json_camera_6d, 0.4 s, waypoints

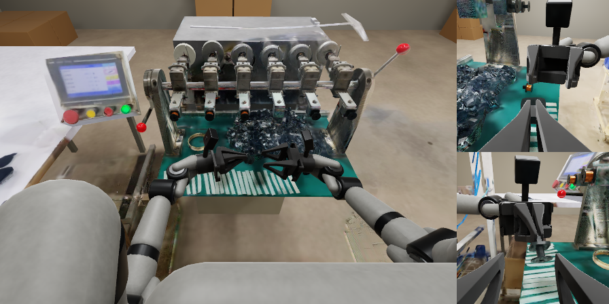R 110 21 654, -99 -10 -11, -1 -71 70, 45. L 42 15 659, 98 -15 16, 22 68 -70, 5. Base. Camera 629, 0 -70 -71
{"right": {"position": [0.110, 0.021, 0.654], "rotation": [0.143, -0.698, -0.702, -0.007, -0.710, 0.704], "gripper": 0.045}, "left": {"position": [0.042, 0.015, 0.659], "rotation": [0.002, -0.714, -0.700, 0.221, 0.683, -0.696], "gripper": 0.005}, "base": [0.000, 0.000, 0.000]}

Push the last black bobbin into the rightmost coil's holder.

{"right": {"position": [0.114, 0.018, 0.656], "rotation": [0.143, -0.695, -0.705, 0.005, -0.711, 0.703], "gripper": 0.046}, "left": {"position": [0.048, 0.008, 0.647], "rotation": [-0.073, -0.708, -0.703, 0.092, 0.697, -0.711], "gripper": 0.000}, "base": [0.000, 0.000, -0.001]}
